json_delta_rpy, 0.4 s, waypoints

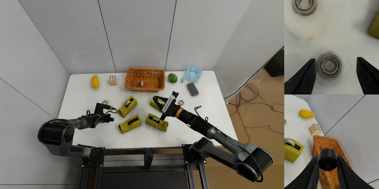R 234 -87 272, 69 70 -20, 62 -42 67, 23. L 247 245 57, 51 -12 -85, -22 -98 0, 53. Camera -154 -1 974, 52 0 -86, -4 -100 -2

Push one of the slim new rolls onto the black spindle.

{"right": {"position": {"x": 0.2, "y": 0.0, "z": 0.0}, "rotation": {"roll": -0.1, "pitch": 0.0, "yaw": 0.1}, "grip": 0.00}, "left": {"position": {"x": -2.0, "y": 0.1, "z": -4.7}, "rotation": {"roll": 0.3, "pitch": 1.0, "yaw": -0.1}, "grip": 0.54}}
